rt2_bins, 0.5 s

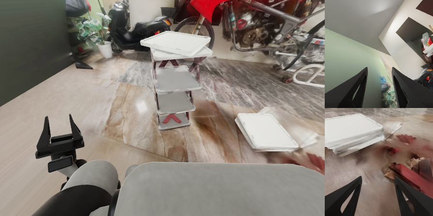R 168 -597 90, 73 -55 -40, -60 -80 1, 62. L 255 361 488, 57 -4 82, 52 -75 -40, 46. Base. Camera 64 58 733, 70 2 -71, 2 -100 -1

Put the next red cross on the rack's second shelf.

0 128 128 128 128 128 128 77 128 128 128 128 128 128 125 116 113 118
